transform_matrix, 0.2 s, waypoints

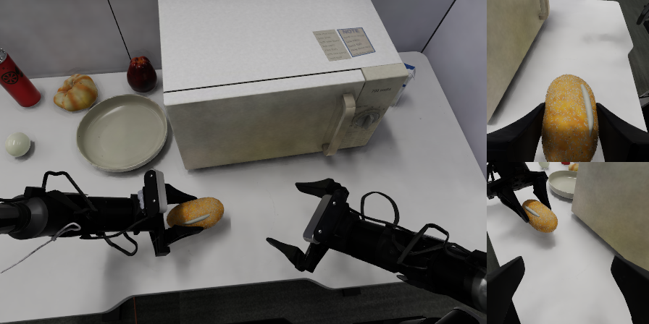R 215 -114 131, 53 67 -52, 82 -56 12, 100. L 251 59 70, 13 -81 -58, -99 -17 1, 54. Camera 28 -20 686, 47 -4 -88, -9 -100 0
right matrix: 0.210 0.821 0.531 0.215 0.487 -0.559 0.671 -0.114 0.847 0.118 -0.518 0.131; gripper: 0.100
left matrix: 0.101 -0.986 0.131 0.251 -0.568 -0.165 -0.807 0.059 0.817 0.007 -0.576 0.070; gripper: 0.054

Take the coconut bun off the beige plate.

right matrix: 0.159 0.891 0.424 0.217 0.507 -0.443 0.740 -0.097 0.847 0.097 -0.522 0.120
left matrix: 0.014 -1.000 0.005 0.231 -0.562 -0.012 -0.827 0.030 0.827 0.009 -0.562 0.057; gripper: 0.052
